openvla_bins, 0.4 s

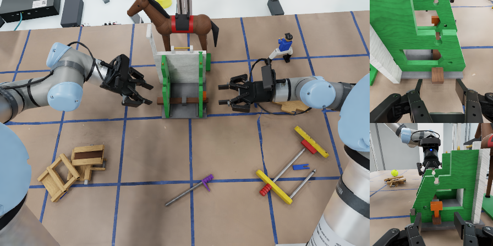R 125 -98 826, -98 5 20, 4 -91 42, 55. L -125 -99 839, 75 28 61, -1 91 -41, 56. Camera 791, -5 -40 -91

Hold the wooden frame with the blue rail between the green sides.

128 128 128 128 128 128 162 123 129 124 126 125 125 163
